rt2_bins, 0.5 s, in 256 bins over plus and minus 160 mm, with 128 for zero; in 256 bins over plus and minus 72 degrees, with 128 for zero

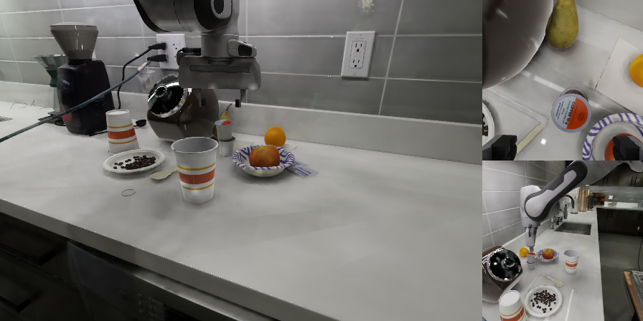R 659 -11 151, 1 3 -100, 41 -91 -3, 76. Camera 52 -349 296, 83 38 -41, 42 -91 0

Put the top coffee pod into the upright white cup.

0 129 128 128 128 128 128 0
